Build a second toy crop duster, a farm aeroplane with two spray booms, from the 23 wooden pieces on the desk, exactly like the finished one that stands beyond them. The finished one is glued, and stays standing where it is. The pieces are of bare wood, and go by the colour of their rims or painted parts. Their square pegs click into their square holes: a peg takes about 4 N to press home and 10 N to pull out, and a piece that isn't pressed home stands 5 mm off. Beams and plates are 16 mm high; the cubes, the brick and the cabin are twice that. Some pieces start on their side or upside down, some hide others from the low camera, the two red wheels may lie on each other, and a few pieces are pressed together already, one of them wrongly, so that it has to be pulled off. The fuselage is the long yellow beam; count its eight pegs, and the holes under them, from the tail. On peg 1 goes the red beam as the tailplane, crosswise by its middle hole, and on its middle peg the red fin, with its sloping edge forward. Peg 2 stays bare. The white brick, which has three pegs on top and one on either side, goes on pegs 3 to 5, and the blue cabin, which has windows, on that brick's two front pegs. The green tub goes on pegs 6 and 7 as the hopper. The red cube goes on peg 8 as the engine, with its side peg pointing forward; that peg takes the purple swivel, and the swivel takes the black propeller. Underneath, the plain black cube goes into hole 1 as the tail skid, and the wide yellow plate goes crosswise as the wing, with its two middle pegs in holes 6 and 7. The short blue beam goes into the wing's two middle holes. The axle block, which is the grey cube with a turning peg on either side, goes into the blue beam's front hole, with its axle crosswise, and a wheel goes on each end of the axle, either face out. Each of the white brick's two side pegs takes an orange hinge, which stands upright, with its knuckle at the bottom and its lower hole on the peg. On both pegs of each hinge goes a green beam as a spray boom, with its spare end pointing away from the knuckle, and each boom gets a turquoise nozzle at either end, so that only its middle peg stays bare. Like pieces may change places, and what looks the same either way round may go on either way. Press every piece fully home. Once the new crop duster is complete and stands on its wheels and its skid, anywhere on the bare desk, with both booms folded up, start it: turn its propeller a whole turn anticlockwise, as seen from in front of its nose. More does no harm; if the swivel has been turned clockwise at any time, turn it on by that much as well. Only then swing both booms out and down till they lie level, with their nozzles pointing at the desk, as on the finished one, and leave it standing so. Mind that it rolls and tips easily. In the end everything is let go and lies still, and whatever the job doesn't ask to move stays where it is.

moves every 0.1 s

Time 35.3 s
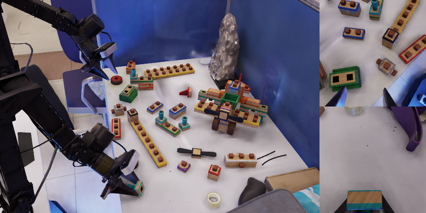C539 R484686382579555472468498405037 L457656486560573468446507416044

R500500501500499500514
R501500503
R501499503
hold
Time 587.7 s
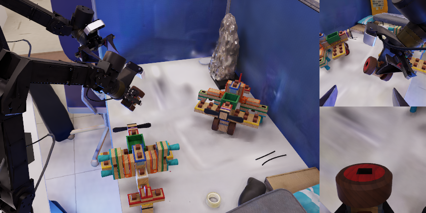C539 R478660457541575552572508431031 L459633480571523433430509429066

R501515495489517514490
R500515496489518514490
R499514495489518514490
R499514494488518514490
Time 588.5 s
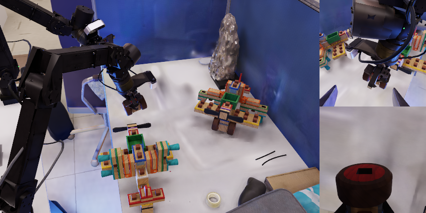C539 R479669458526595519539508408031 L459633480571523433430509429066

R497518493488517515490
R497520492491512511490
R497520491494508506490
R498516494496504503490
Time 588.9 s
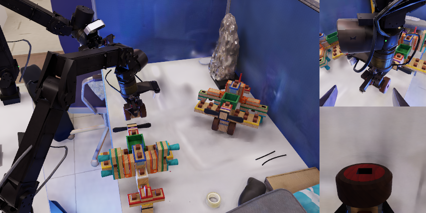C539 R478676457514599506523503403031 L459633480571523433430509429066

R499513497497503502490
R499512497498502501490
R500508497
R500507497
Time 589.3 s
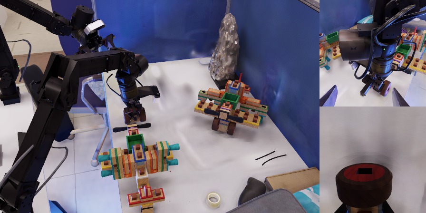C539 R478680456513599505521502402031 L459633480571523433430509429066

R501507497
R500508497
R500508497
R500506497
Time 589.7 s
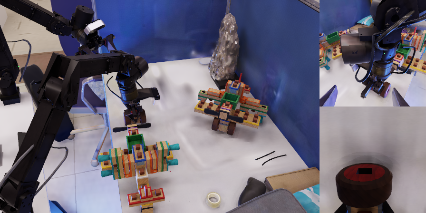C539 R478683457513599505521502402031 L459633480571523433430509429066

R500502497
R500501496
R500501496
R500501496
R500500497
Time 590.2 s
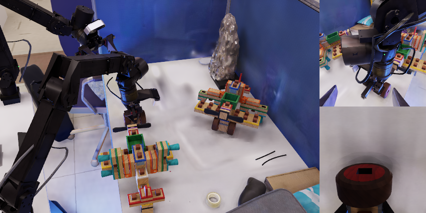C539 R478683456513599505521502402031 L459633480571523433430509429066

R500499497
R501499497
R500499498
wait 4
R500500500
R501500500499500500490
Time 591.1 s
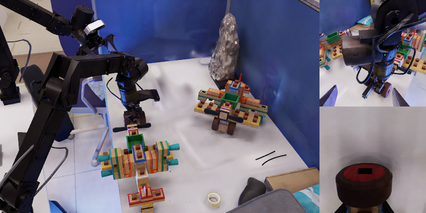C539 R478683456513599503521500402031 L459633480571523433430509429066

R500501501
R501502501
R500505500500500501515
R500504500500500501516
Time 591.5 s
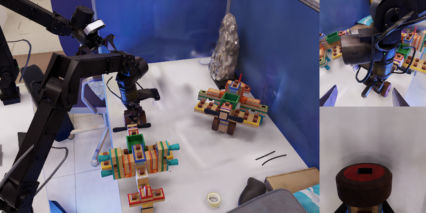C539 R478683456513599503521500402037 L459633480571523433430509429066

R499504501500500501514
R499504501
R499504501
R499504501
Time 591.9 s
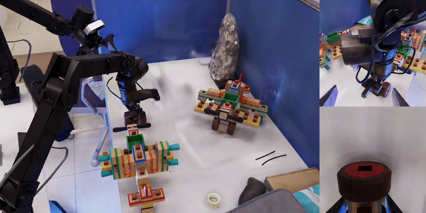C539 R478683456513599503521500402045 L459633480571523433430509429066

R499503501
R498492500
R497483499
R496466498
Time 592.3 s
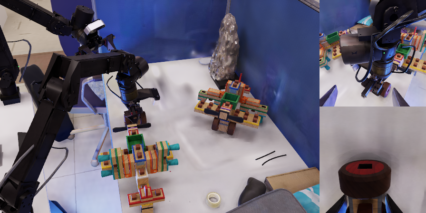C539 R477682456512599503521500402045 L459633480571523433430509429066

R494453498
R494464498
R495484497
R497498496
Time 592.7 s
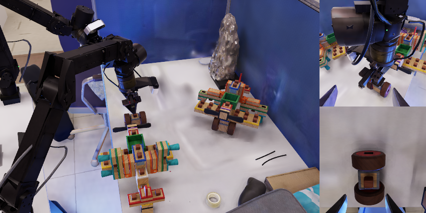C539 R477670456513599504520501402045 L459633480571523433430509429066

R498499498
R498499499
R499499499
hold
hold
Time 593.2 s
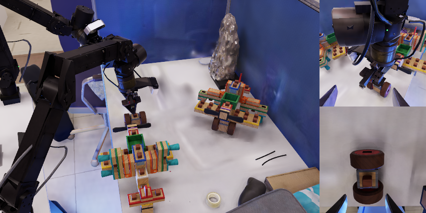C539 R476670455512599503520500402045 L459633480571523433430509429066

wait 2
R500485494500500499506 L502512498499501500500
R501472488500500499506 L503525497498501500500
R502462483 L503534496497502500500
R503472486 L501522496498502499500
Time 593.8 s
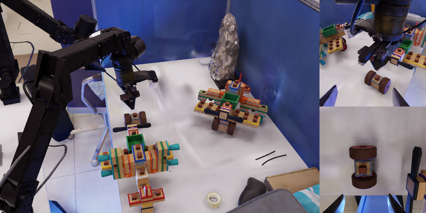C539 R476661452513599504520501402051 L460643479570523432430506429066

R503477481499500499506 L502519496498502499500
R503477476499499498506 L502524495498503499500
R503471472 L502533495497503500500
R504479479 L500522496498502499500
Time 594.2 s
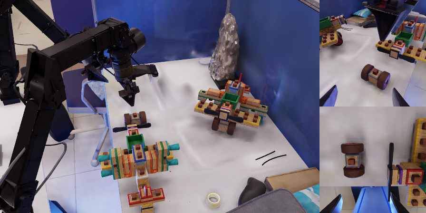C539 R477651444515599505520502402056 L461653478569522431428504430066

R504489475499500498507 L501519496498502498500
R504494467499500498507 L502523495498502498500
R506490463500500496500 L502532495497503500500
R508491475501499496500 L500521496498502500500
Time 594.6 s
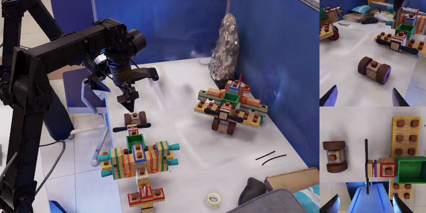C539 R477647432516599504519501402063 L462663477568520429427502431066

R507496475500499497506 L500520496498502499500
R505500469500499497506 L502524496498502499500
R506498462500499496500 L502532495497503500500
R507498474501499496500 L501520496498502499500
